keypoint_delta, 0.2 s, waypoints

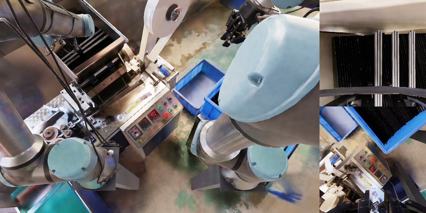R 241 552 536, -36 93 -2, 7 0 -100, 29. L -420 758 667, 9 99 8, -66 0 75, 24. Camera 1191, -1 90 43, 100 2 0

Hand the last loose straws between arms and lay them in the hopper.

R500500500500500504500500496 L503474503497500497497501498
